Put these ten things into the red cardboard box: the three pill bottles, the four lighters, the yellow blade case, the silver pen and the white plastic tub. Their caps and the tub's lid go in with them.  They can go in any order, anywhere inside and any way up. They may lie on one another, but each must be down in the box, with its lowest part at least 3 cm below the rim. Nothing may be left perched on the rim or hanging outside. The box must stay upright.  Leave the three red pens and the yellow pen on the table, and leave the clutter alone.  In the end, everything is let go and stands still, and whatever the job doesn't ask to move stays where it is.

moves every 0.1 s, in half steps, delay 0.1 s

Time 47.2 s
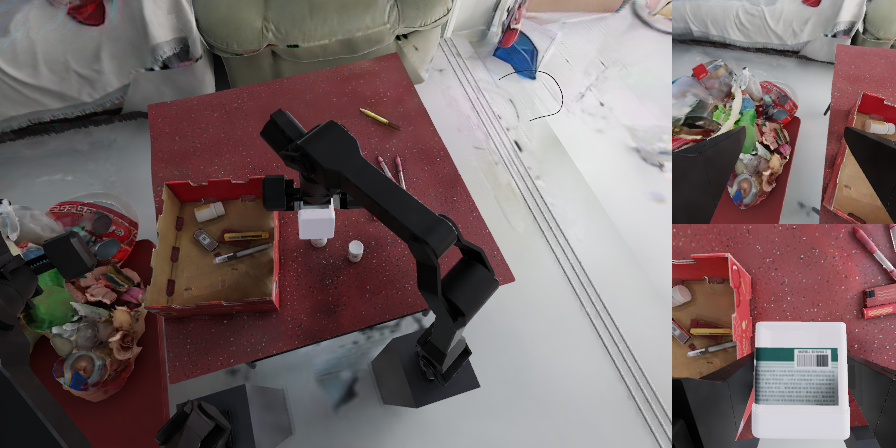C564 R485657333492597523600507507064 L386630300457565563586507551086

R373494434512500503490
R372494433512500508490
R377512435511500505490
R384528441510502503490
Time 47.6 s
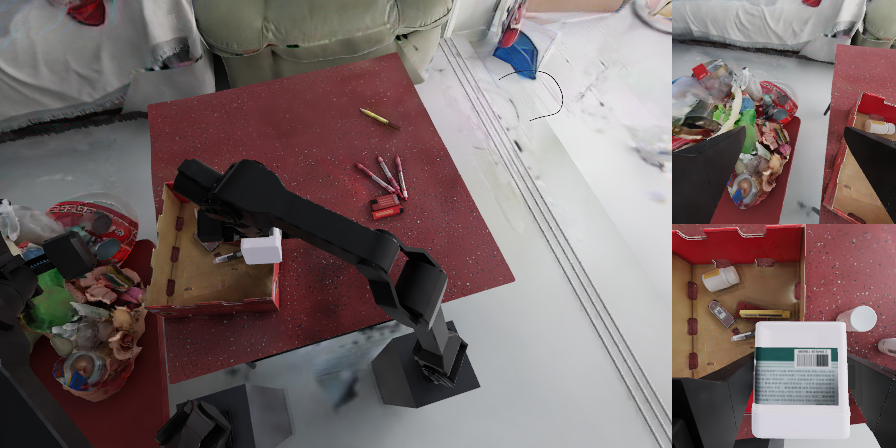C564 R463657321489595530599509509064 L386630300457565563586507551086

R413562456506502495490
R438584469504502493490
R467590484503502490490
R482584491501502490490
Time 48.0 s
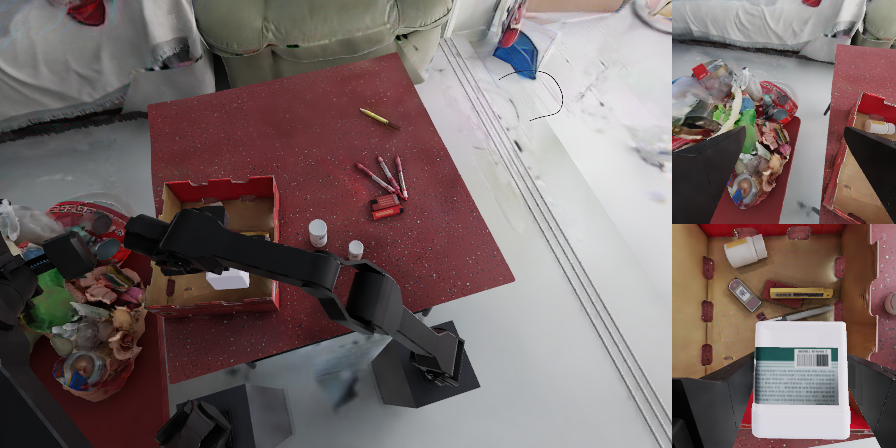C564 R449673314494594533600503508064 L386630300457565563586507551086

R492568498500502494490
R496558501
R498540499
R498526501500500500490
